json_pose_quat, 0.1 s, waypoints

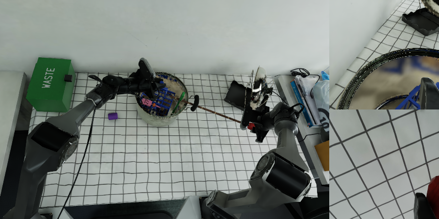R 276 -510 135, 18 -16 -97, 89 -38 23, 30. L 461 -132 178, 31 -87 -37, -93 -35 4, 18. Camera -1 12 864, 44 -19 -88, -10 -98 16
{"right": {"position": [0.276, -0.510, 0.135], "rotation": [0.119, 0.832, 0.542, 0.030], "gripper": 0.030}, "left": {"position": [0.461, -0.132, 0.178], "rotation": [0.332, 0.687, -0.462, 0.452], "gripper": 0.018}}

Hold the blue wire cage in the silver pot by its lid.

{"right": {"rotation": [0.121, 0.837, 0.532, 0.032], "gripper": 0.000}, "left": {"position": [0.456, -0.135, 0.179], "rotation": [0.338, 0.683, -0.471, 0.444], "gripper": 0.000}}
